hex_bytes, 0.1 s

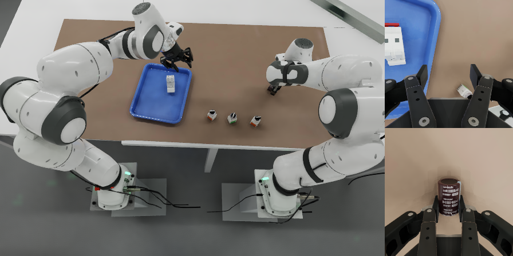R 432 1010 639, 0 100 0, 59 0 81, 30. L -38 845 660, 38 92 1, 92 -38 5, 63. Camera 1022, 0 92 39, 100 0 0

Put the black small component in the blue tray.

800800800800800800FF7800800800800800800498
